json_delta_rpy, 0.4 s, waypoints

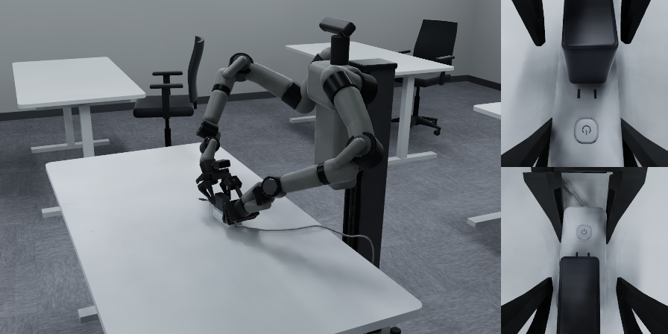R 396 3 66, -16 63 -76, 97 24 0, 55. L 380 66 23, 17 -73 -66, -98 -22 0, 50. Camera 885 1715 826, -31 -89 -34, -95 33 0

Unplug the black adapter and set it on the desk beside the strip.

{"right": {"position": {"x": -1.8, "y": 4.1, "z": -9.8}, "rotation": {"roll": -0.3, "pitch": 0.3, "yaw": -0.2}, "grip": 0.58}, "left": {"position": {"x": -0.9, "y": 0.9, "z": -2.1}, "rotation": {"roll": 0.4, "pitch": 0.6, "yaw": 0.3}, "grip": 0.12}}
